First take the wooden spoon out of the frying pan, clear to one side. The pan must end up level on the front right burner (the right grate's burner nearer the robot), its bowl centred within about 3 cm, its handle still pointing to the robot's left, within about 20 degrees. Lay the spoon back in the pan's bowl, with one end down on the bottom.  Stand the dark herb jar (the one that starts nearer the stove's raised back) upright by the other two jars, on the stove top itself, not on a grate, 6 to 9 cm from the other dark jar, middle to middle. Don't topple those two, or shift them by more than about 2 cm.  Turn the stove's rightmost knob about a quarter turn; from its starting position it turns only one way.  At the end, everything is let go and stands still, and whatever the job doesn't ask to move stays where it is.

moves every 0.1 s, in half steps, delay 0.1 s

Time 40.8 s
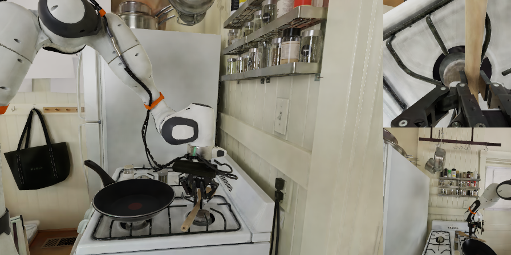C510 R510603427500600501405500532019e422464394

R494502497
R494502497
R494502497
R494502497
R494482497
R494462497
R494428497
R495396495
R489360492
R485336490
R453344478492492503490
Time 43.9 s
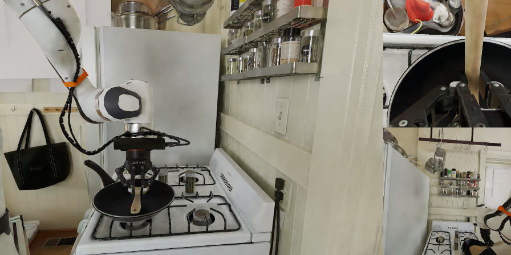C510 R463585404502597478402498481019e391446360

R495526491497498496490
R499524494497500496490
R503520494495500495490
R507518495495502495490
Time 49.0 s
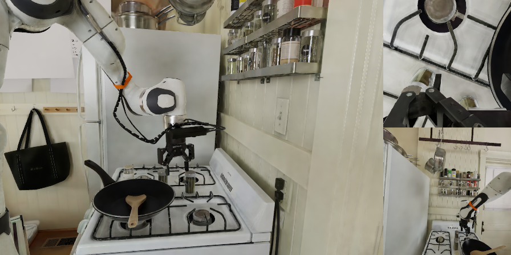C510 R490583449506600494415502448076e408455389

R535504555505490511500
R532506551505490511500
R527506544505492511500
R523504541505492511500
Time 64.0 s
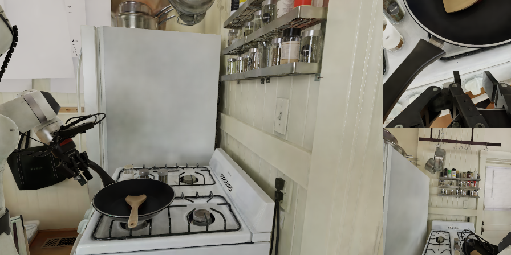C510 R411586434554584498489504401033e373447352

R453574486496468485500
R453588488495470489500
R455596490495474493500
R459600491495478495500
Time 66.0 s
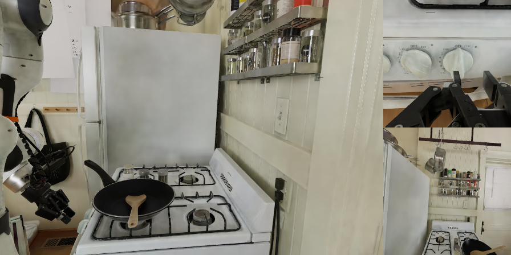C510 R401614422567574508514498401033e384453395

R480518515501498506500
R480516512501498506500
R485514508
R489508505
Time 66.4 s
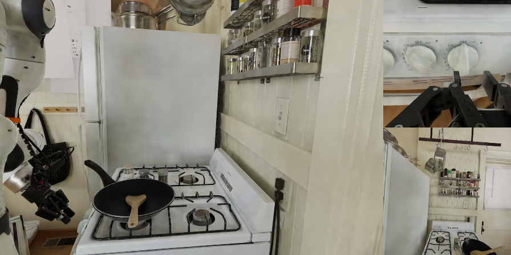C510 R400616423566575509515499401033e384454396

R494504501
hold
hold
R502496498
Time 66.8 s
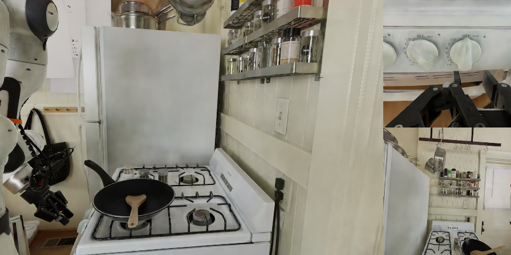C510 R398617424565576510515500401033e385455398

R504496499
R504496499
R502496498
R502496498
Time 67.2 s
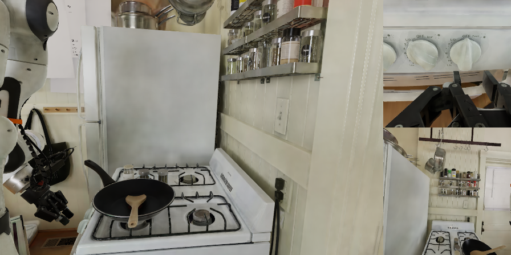C510 R398617424565576510515500401033e385455398

R500496498
R502496498
R502496498
R502496498
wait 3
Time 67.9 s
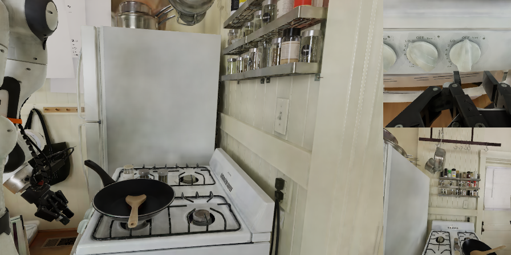C510 R399617424565575510515500401033e385455398

hold
hold
hold
hold
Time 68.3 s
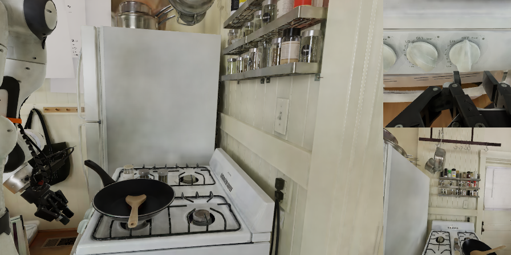C510 R399616424565575510515500401033e385454397

R516520502
R533538506
R540546503
R540554499498506500500
R524546501498506500500
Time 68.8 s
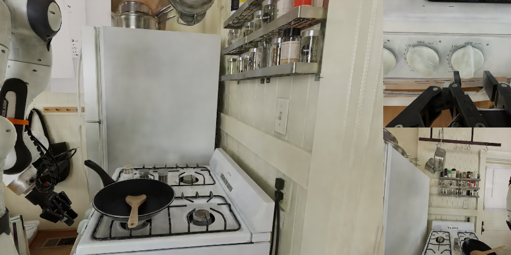C510 R403619424564576512518501402033e387456399

R514534504498506498500
R507524507
R505518507
R507514507503504496500
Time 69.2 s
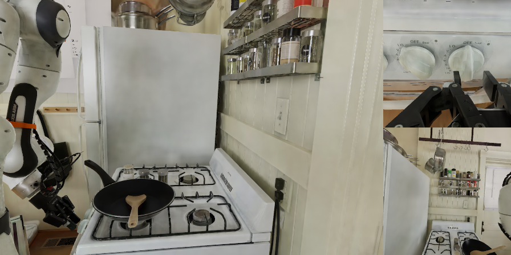C510 R404622424563577510517499401033e391458403

R507512505503504496500
R506512503501504496466
R502510502500502498466
R500508502500500498469
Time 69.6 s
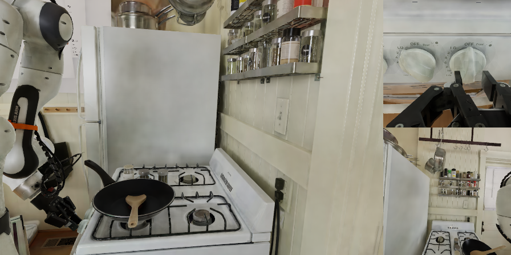C510 R405623425565576510515500401026e392460405

R498502502500500500478
R498500498500500500486
R498500498500500500486
R498500498500500500486
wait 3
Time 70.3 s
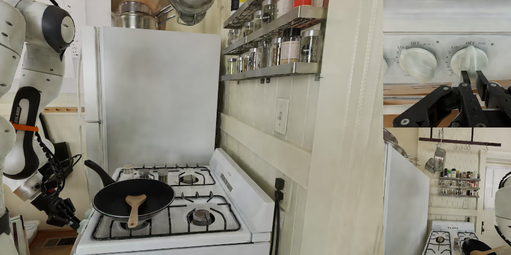C510 R405624425565575510515500401014e392460406

hold
R498500498484494498490
R499500496470486498490
R499500496456480496490
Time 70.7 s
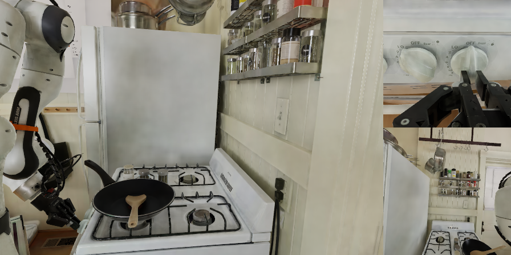C510 R405624425565575509516498401014e392461407

R499500496450478495490
R499500496446478495490
R499498496446478495490
R499498496444478495490
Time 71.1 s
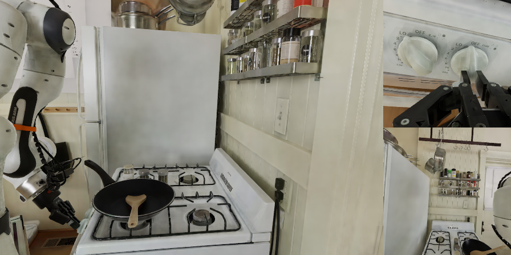C510 R405623425567574500526476406014e392462408

R499498496444478495490
R499498496444480497490
R499498496444480499490
R499498496444482499490
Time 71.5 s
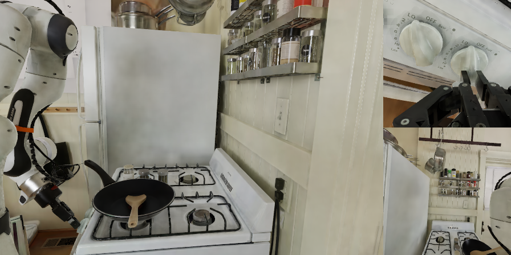C510 R405623424570571490534456417014e392464411

R499498496441482500490
R499498496441484500490
R499498496441486500490
R498498498439486500490
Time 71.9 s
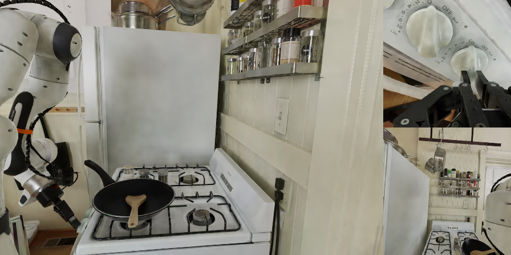C510 R405623424573565478541434437014e392468415

R498498498439488500490
R498498498439490500490
R498498498439494500490
R498496498437496502490
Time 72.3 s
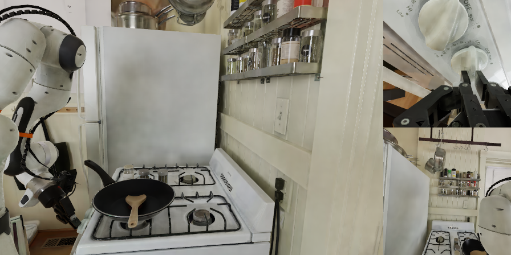C510 R406623424576556468543419460014e393474421

R498496498437498502490
R496496497437500500490
R496496497438500498490
R496498499438500498490
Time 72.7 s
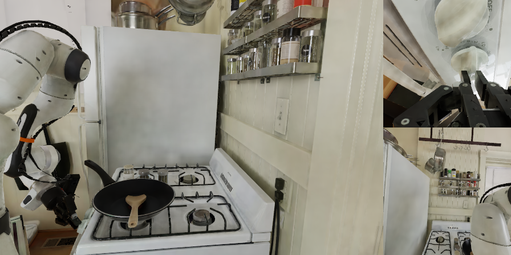C510 R406622424579544457542410485013e393482428

R496498499436500498490
R496498499452502500490
R496498497467506502490
R496500497481506504490
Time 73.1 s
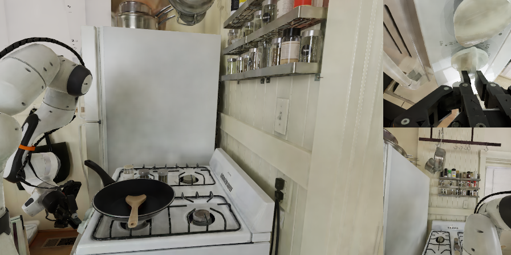C510 R406622424582529450538408509013e391492433

R496500497489508507490
R496500497491508507525
R496500497491506507525
R496500497491506507525
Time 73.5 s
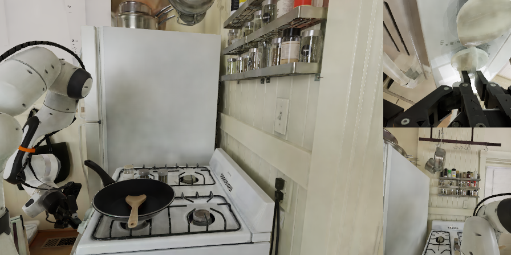C510 R406622424582527449537408511017e391494434

R494498499493506507516
R490496501497504506507
R492496501
R494496499
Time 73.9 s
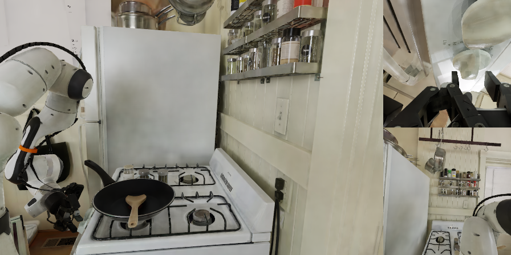C510 R406622424580526445539409514038e391495435

R496496499
R498496500
R498496500
R500494500
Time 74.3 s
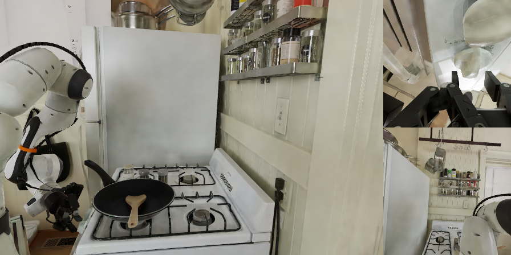C510 R405622424579527445540409514038e391495435

R502494498
R485484510500500500540
R469478518500500500540
R458474527500500500540
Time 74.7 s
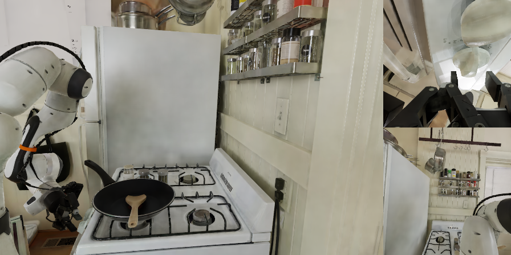C510 R404622424579528445541410513045e391494434

R468476526498498498537
R472476527499498496529
R477476523497498494519
R479478521497498494510
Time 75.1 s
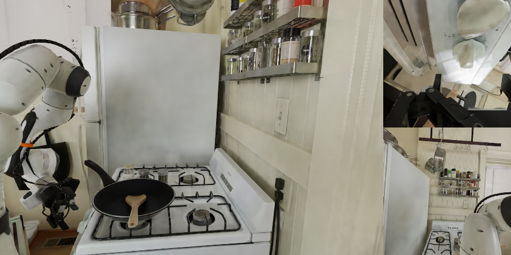C510 R399619427578530445543410511081e389492434

R479478521495498493500
R481480520495498493500
R483480520495498493500
R484482518497498494500
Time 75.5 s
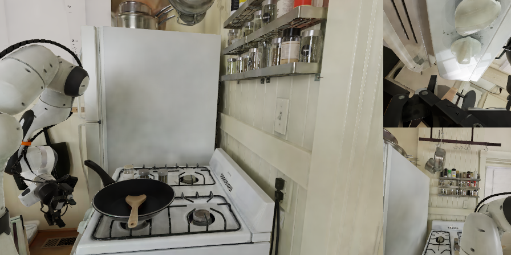C510 R396618429578530445543410511087e388492434

R485482518497498494500
R488484515497496494500
R492486513495496493500
R495488509495498493500
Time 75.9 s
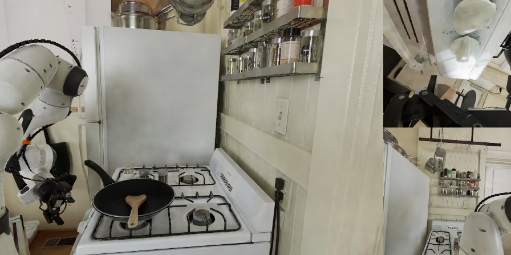C510 R394617431578531445543410511087e387492434

R497488508495498493500
R499490508497498494500
R499490506497498494500
R497494506497498494500
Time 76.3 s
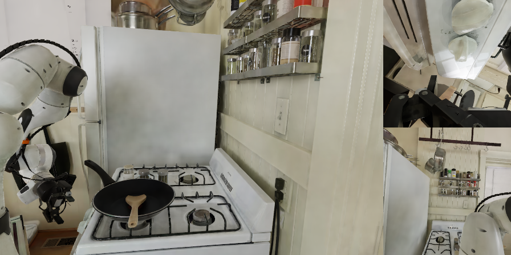C510 R394616431578530445542410512087e387492434

R497498504
hold
R502506500
R504508499
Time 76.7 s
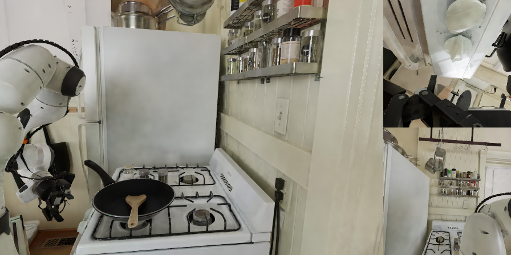C510 R393614432580527446540409513087e385492434

R504506499
R502504498
hold
hold
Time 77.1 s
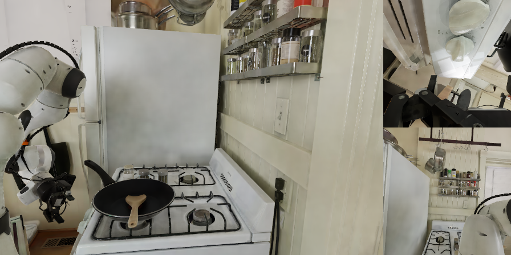C510 R393615432579527445540409514087e385493434

hold
hold
hold
hold
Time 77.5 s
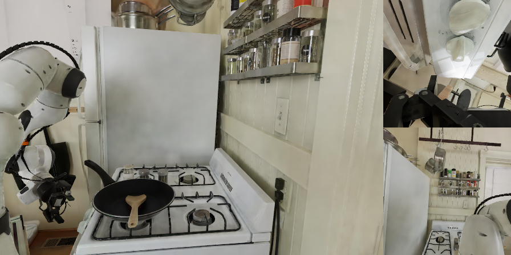C510 R393615432579527445540409514087e385493434

hold
hold
hold
hold
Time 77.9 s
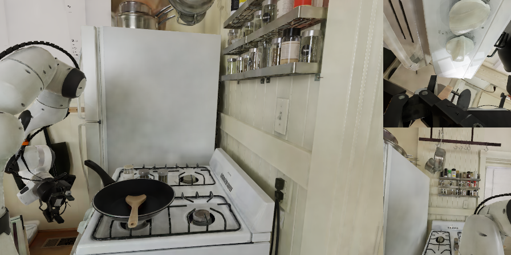C510 R393615432579527445540409514087e385493434

hold
hold
hold
hold
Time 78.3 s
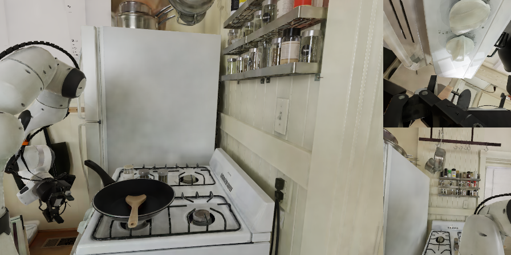C510 R393615432579527446540409514087e385493434

done
